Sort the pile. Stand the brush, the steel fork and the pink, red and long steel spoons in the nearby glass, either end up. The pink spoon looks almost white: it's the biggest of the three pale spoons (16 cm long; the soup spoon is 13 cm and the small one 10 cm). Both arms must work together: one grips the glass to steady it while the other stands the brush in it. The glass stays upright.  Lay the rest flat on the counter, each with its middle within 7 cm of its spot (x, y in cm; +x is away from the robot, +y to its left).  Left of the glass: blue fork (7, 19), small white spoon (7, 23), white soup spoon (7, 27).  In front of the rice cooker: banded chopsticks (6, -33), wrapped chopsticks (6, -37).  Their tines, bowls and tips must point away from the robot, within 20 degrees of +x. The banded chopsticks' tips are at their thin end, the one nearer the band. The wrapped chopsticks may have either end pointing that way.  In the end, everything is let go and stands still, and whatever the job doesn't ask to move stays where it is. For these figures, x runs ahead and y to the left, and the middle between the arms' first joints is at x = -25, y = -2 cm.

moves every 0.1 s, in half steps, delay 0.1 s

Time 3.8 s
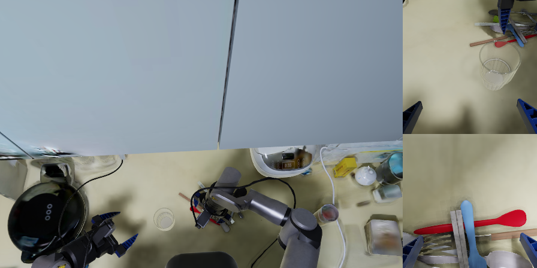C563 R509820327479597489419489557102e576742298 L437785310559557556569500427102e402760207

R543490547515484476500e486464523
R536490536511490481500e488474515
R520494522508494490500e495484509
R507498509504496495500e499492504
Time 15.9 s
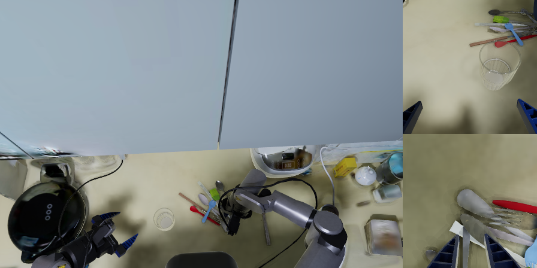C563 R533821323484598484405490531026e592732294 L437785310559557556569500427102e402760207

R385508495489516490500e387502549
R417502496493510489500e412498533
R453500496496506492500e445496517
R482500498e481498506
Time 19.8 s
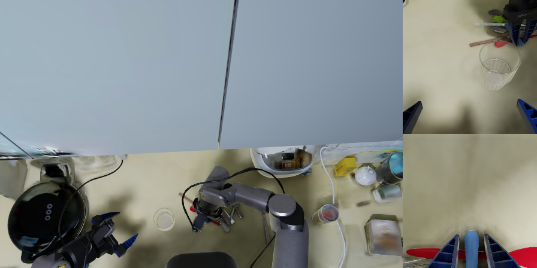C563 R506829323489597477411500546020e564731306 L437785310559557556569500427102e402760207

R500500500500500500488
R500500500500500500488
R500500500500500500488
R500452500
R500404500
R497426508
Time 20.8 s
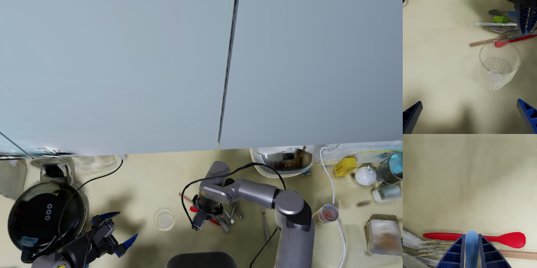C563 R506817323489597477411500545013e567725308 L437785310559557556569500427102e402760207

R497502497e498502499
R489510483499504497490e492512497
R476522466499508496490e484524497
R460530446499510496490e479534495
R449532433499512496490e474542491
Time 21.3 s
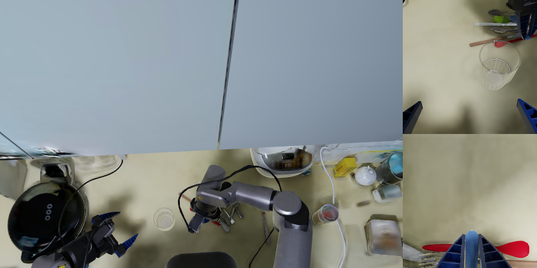C563 R504820319490597478414503550013e565728307 L437785310559557556569500427102e402760207

R440530424499514497490e469546487
R432526421499516502490e467548484
R429520420499518504490e468548482
R428512422499518504490e467544480
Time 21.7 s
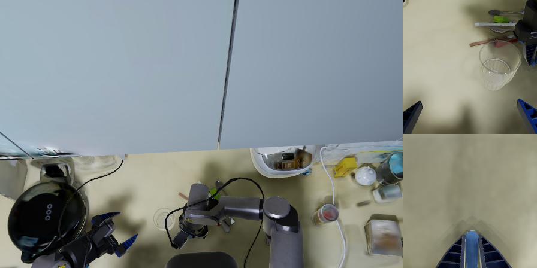C563 R492826305489597480421504561013e559737305 L437785310559557556569500427102e402760207

R430504429500516506490e469540480
R439498438499514508490e477534481
R453496452499512508490e484526486
R470496470500508506490e489516490
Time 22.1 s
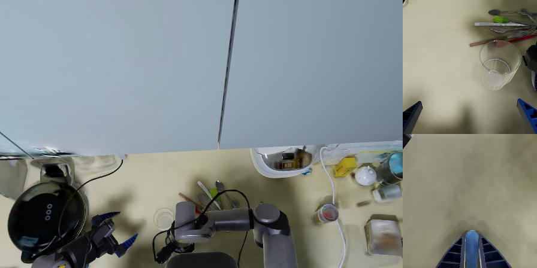C563 R480827293484597482429501570013e554744301 L437785310559557556569500427102e402760207

R486498486e495506496
R495500496
hold
hold
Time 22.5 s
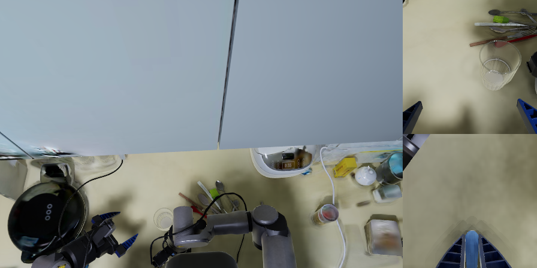C563 R477826289481597482431500573013e553746300 L437785310559557556569500427102e402760207

hold
R498502499
R498506499
R500508500e492482512
R498508499e491478514
R504508508
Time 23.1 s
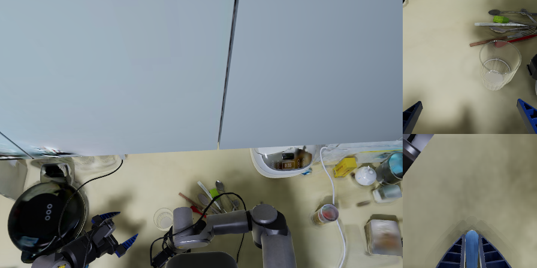C563 R476827289480596482431500573013e553745301 L437785310559557556569500427102e402760207

R503508503
R501506503
Re494488506
Re494488506
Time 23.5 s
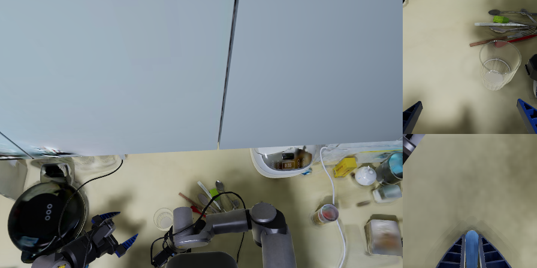C563 R476828289481596482431500573013e552743302 L437785310559557556569500427102e402760207

R503500503
hold
hold
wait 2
R499500502500500500530
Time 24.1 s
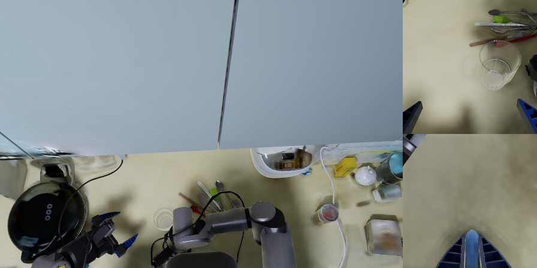C563 R476828289481597482431500573013e552742303 L437785310559557556569500427102e402760207

R499500502500500500530
R499500502500500500522
R498500499500500500505
hold
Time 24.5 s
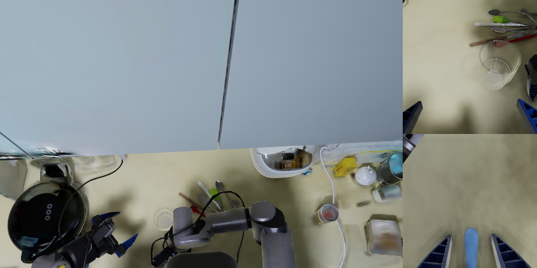C563 R476829289481597483431500573042e552741303 L437785310559557556569500427102e402760207

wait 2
R498464499
R500430500
R498412506
R499412504e498432529
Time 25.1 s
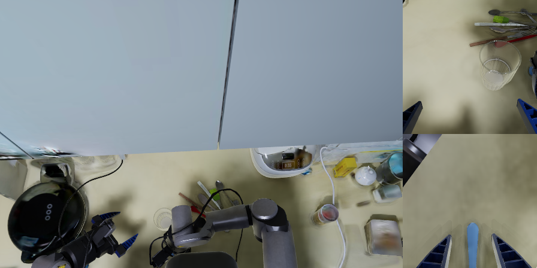C563 R476822289481597482431500573042e552739304 L437785310559557556569500427102e402760207

R496448505e497448520
R499484510
R504502501
hold
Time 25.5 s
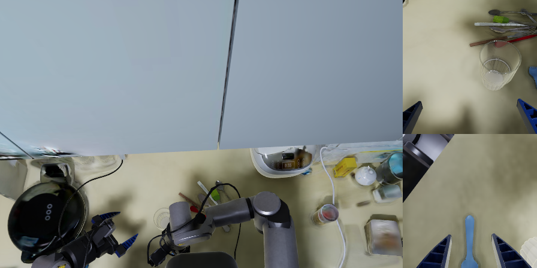C563 R476811289481597482431499573042e552730308 L437785310559557556569500427102e402760207

hold
R504502506499504497500e500498500
R509508522498518493500e502496501
R518516545498536489500e504494501
R531524564496550486500e509492503
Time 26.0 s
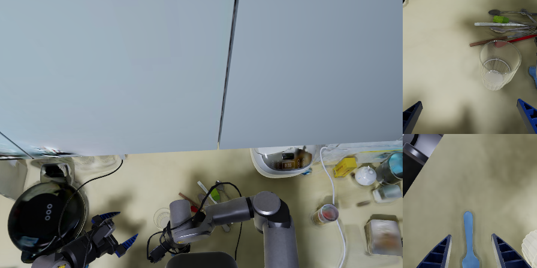C563 R477812292482597483439503579042e552730308 L437785310559557556569500427102e402760207

R541528582496564482500e512490502
R551530596497576480500e509490503
R558528605497584480500e511488504
R569526611498588480500e514488503
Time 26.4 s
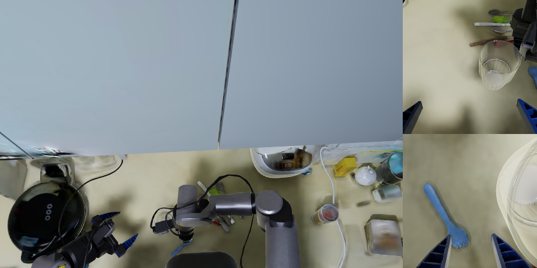C563 R484817306487598487477510597042e554728308 L437785310559557556569500427102e402760207

R576522614502590482500e514486503
R580516609502590482500e512486502
R582510605503588484500e509488503
R581504596507582487500e512488502
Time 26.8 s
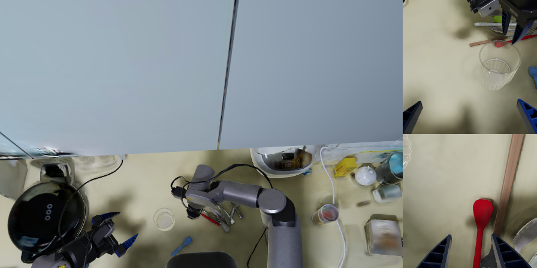C563 R501822331494600493551509585042e557725309 L437785310559557556569500427102e402760207

R576500584506570489500e512488502
R563498567505558493500e508492501
R550496551506544496500e508494501
R530496530503526497500e504496499
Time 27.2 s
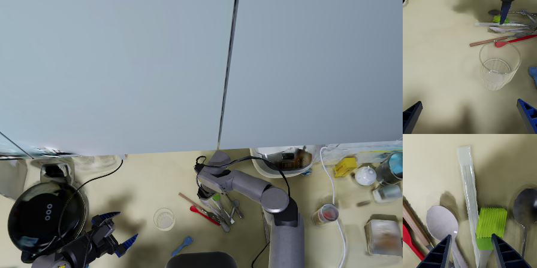C563 R515822347499600499586501551042e558724309 L437785310559557556569500427102e402760207

R511498510501510498500e500498500
hold
hold
hold
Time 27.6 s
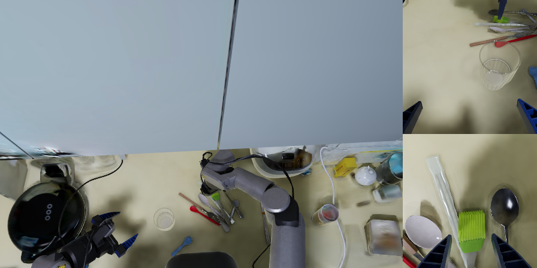C563 R518822350500600500590500544042e559723309 L437785310559557556569500427102e402760207

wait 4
L504502499501500498500e503502497
L513504498504502495500e508504494
L525508496506506489500e513506492
L532512494507508486500e519508490
L537514496511508481500e524510487
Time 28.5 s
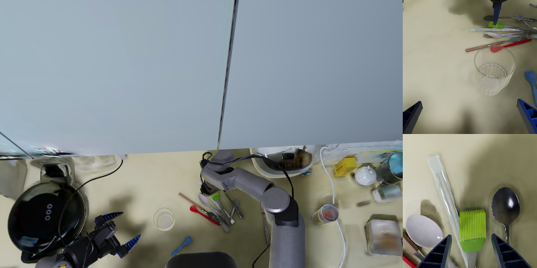C563 R518822349500600500590500544042e559723309 L440786309564552556566500425102e404761206

L542516496514506477500e528510482
L542518496516502478500e533510480
L539520497516498478500e535510478
L537522498517494476500e537510479
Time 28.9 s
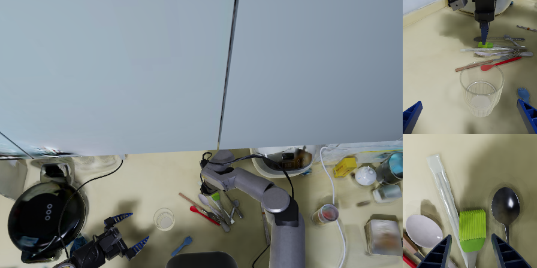C563 R518822349500600500590500544042e559723309 L448789309573535559563501422102e410763203

L532528501516488478500e540510478
L528534499513484481500e541508479
L524538498512484485500e540506482
L520542498508482488500e538506484
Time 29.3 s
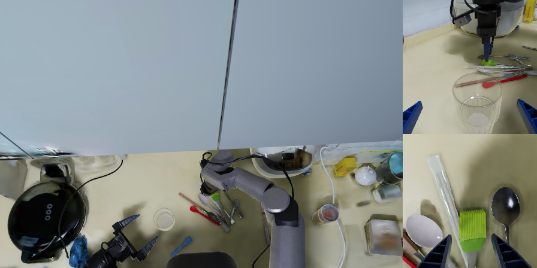C563 R518822349500600500590500544042e559723309 L454794310571517569570502428102e417765199

L518546496503480491500e538504484
L517546493503482492500e535502485
L513544492499484496500e529502489
L512540491497486497500e525500490
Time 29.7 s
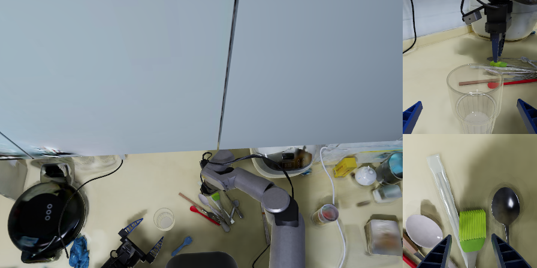C563 R518822349500600500590500544042e559723309 L457803309561510578579501438102e424766196

L511530493499490497500e518500491
L508518494498494499500e512500496
L503506497e505500498
hold
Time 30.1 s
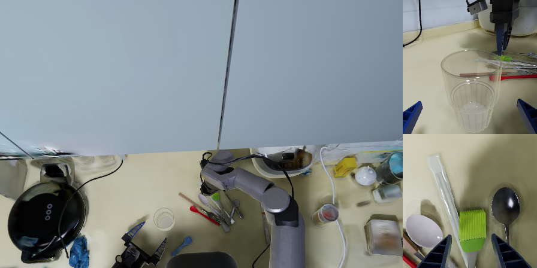C563 R518822349500600500590500544042e559723309 L459808308557511582582500443102e428766195

hold
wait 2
L517504519
L527506533
L530502536
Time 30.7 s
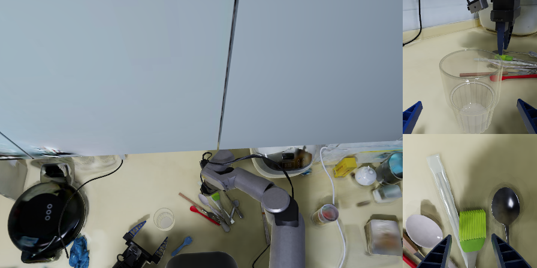C563 R518822349500600500590500544042e559723309 L461809310556511582582500443102e428767196

L516502521
L514500515
L513504517e482504515
L515502518e481504517
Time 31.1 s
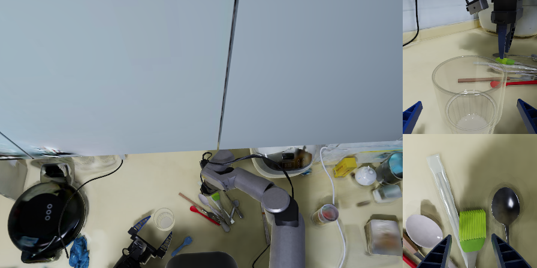C563 R518822349500600500590500544042e559723309 L464809315556511582583500444102e428769200

L512504513
L511502512
L509502510
L509502510
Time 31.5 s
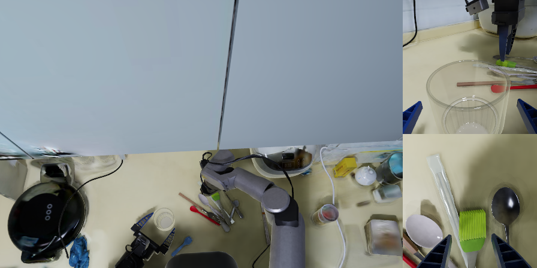C563 R518822349500600500590500544042e559723309 L466810318556511582582500443102e426770202

L509502512
L507502509e488502511
L505500504e487500506
hold
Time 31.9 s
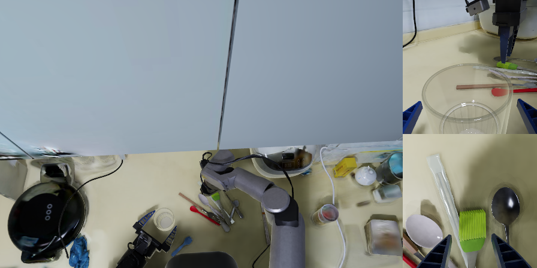C563 R518822349500600500590500544042e559723309 L468810319556511582583500444102e425771204

hold
hold
L499500502500500500494
L499500502500500500494
L500500500500500500488
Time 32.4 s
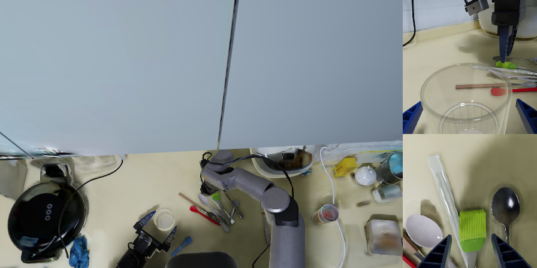C563 R518822349500600500590500544042e559723309 L468810319556511582582500443098e425771204

L500500500500500500488
L500500500500500500488
L500500500500500500488
L500500500500500500488
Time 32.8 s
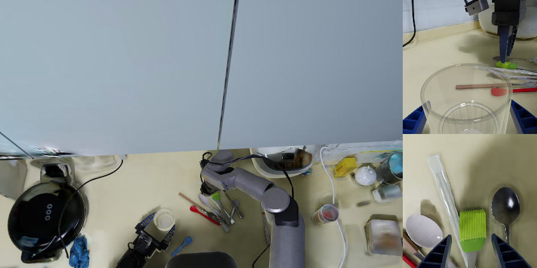C563 R518822349500600500590500544042e559723309 L468810320556511582582500443082e425771204

L500500500500500500488
L500500500500500500494
L500500500500500500494
L500500500500500500494
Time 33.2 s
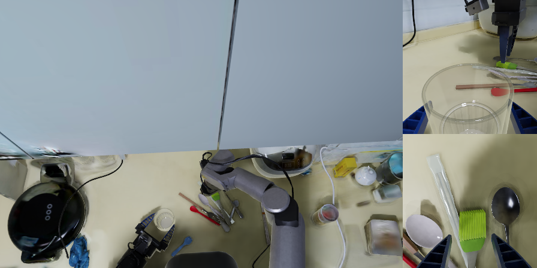C563 R518822349500600500590500544042e559723309 L468810320556511582582500443080e425771204

L500500500500500500504
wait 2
R500504500
R502506501
R502508501
R502510501
R500510500
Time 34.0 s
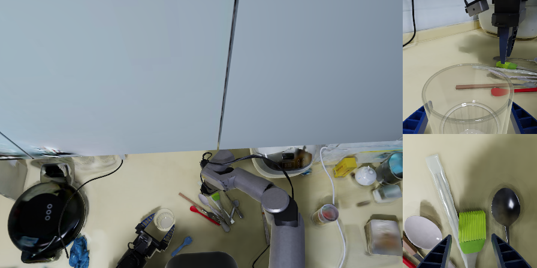C563 R518823350500600500590500544042e558724309 L468810320556511582582500443080e425771204

R502510501500502500500
R502510501
R503510499
R503510499
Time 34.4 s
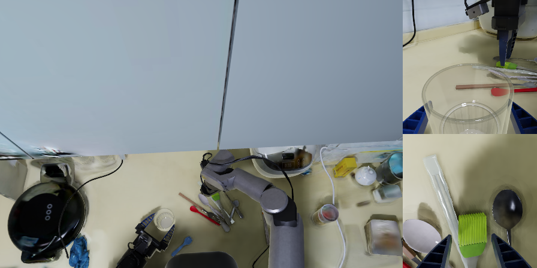C563 R518824349500600500590500544042e558725309 L468810320556511582582500443080e425771204

R502510501500502500500
R502510501
R502510501
R502510501
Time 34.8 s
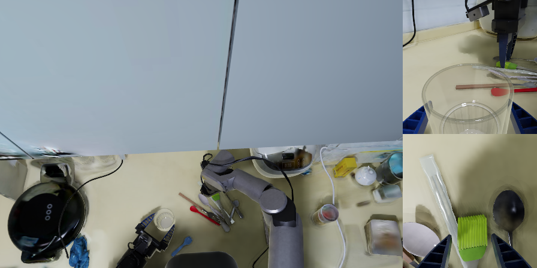C563 R518826349500600499590500543042e558726309 L468810320556511582582500443080e425771204

R502510501502502501500
R502510501
R503506499
R504502501
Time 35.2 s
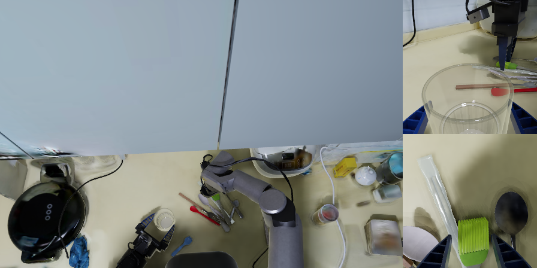C563 R518827349500600500591500542042e558726309 L468810320556511582582500443080e425771204

hold
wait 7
R500500500500500500460
R500500500500500500460
R500500500500500500471
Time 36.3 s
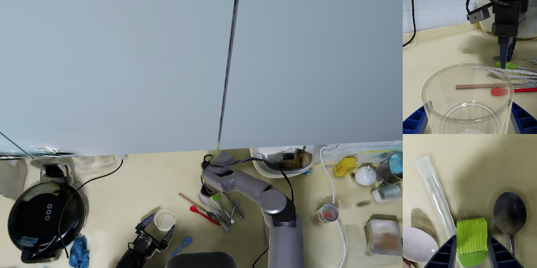C563 R518827349500600500591500542031e558726309 L468810320556511582582500443080e425771204

R500500500500500500471
R500500500500500500471
R500470500
R500440500
R468424489509492512490
R437424474515484524490
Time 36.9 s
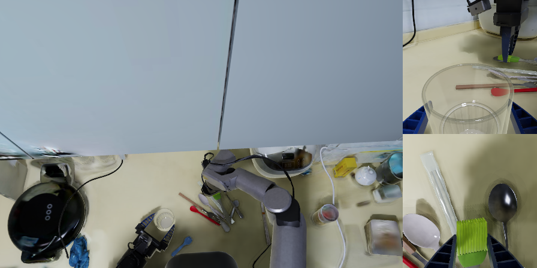C563 R518820349499600501591501542031e562722309 L468810320556511582582500443080e425771204

R429426462515478529490
R432428463518478528490
R432430463518478528490
R432430463517478529490
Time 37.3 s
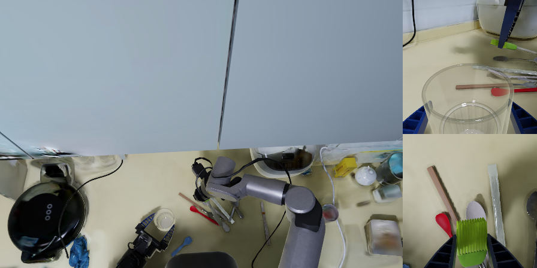C563 R504806342479597512582512555031e573714308 L468810320556511582582500443080e425771204

R435430467517480529490
R438434465516480527490
R440438466516480527490
R442438467518480528490
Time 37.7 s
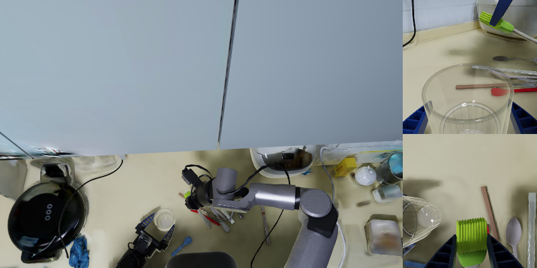C563 R490792335457588519570519569031e581711305 L468810320556511582582500443080e425771204

R444440466516480527490
R444442466515480529490
R447444471517480529490
R451448470516480527490
